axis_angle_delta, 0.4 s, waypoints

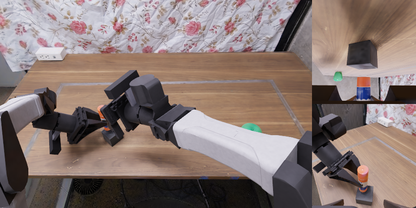R 402 147 171, 53 74 -42, 81 -58 0, 74. L 440 212 116, 27 -69 -67, 92 38 -1, 23. Camera 20 29 643, 68 1 -73, 0 -100 -1

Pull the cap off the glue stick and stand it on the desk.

right position: 3.0 4.0 -0.4; rotation: 0.78 -0.53 -0.33 1.6
left rotation: 0.38 0.30 -0.88 0.1; gripper: 0.0
